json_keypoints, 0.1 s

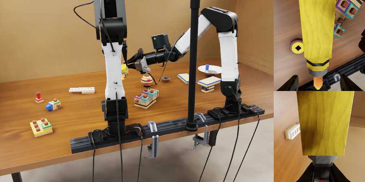R 330 112 172, 34 90 -25, 3 26 97, 16. L 232 166 206, -8 -26 -96, -33 -90 27, 48. Camera -722 420 517, 87 -30 -40, -33 -95 -1
{"right": {"points": [289.2, 3.0, 202.5, 329.7, 106.9, 154.8, 331.0, 116.2, 189.7]}, "left": {"points": [241.8, 197.5, 321.6, 220.6, 135.3, 215.6, 242.9, 197.2, 196.8]}}

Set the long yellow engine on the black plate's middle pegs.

{"right": {"points": [289.2, 2.9, 202.6, 330.0, 109.0, 162.7, 330.7, 114.1, 182.0]}, "left": {"points": [245.2, 199.3, 326.2, 222.9, 136.9, 220.3, 246.5, 199.7, 201.2]}}
